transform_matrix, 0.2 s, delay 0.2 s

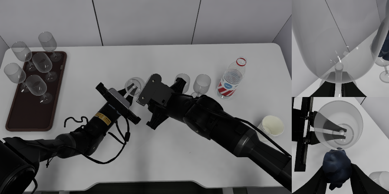R 315 -17 258, 55 42 -72, 78 -56 26, 27. L 384 46 194, 82 -55 -13, -55 -72 -43, 7. Camera -4 1 866, 47 0 -88, 0 -100 0
right matrix: 0.297 0.782 0.549 0.315 0.709 -0.565 0.422 -0.017 0.639 0.264 -0.722 0.258; gripper: 0.027
left matrix: -0.143 -0.549 0.823 0.384 -0.421 -0.719 -0.553 0.046 0.896 -0.425 -0.128 0.194; gripper: 0.007

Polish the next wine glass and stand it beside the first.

right matrix: 0.303 0.787 0.537 0.296 0.715 -0.560 0.418 -0.019 0.630 0.258 -0.733 0.294; gripper: 0.000
left matrix: -0.149 -0.558 0.817 0.383 -0.422 -0.711 -0.563 0.045 0.894 -0.428 -0.129 0.194; gripper: 0.000
